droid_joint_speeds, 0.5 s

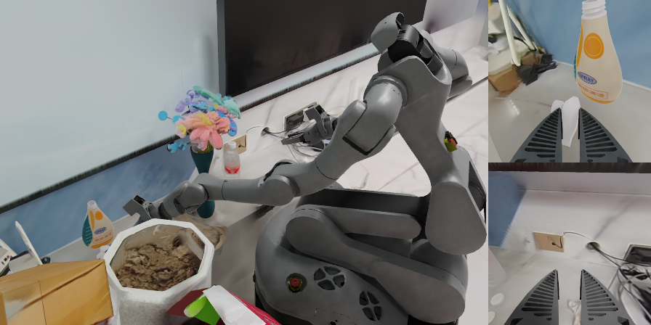R joints -111 -48 7 -136 53 -5 -43, 380 -372 153, 81 -21 -54, -25 -97 0, 41. L joints 20 -3 -1 -47 4 30 17, 748 315 40, 70 30 -64, 21 -95 -21, 30. Camera -94 1233 1180, 31 -76 -56, -92 -38 0

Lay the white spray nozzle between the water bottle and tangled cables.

[0.00, 0.00, 0.00, 0.00, 0.00, 0.00, 0.00, 0.65, 0.17, -0.09, -0.01, -0.57, 0.00, 0.41, 0.12, 0.79]
